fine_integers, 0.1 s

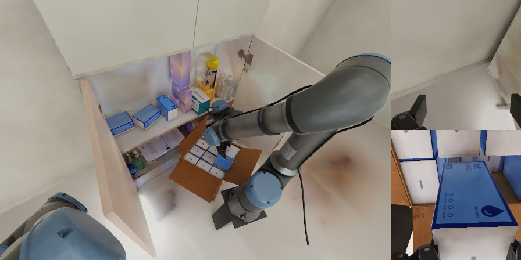R 278 -429 431, -35 -24 -91, 62 -79 -3, 60. L 374 441 869, 48 -1 -88, -2 -100 -1, 88. Camera -95 -18 1222, 56 -28 -78, -30 -95 13
27786,-42934,43096,27961,9797,-6363,5989,37418,44064,86867,30450,-354,7711,8759

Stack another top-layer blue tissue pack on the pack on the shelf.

28130,-42658,43228,28021,9797,-6016,1981,37418,44065,86867,30450,-354,7711,8760
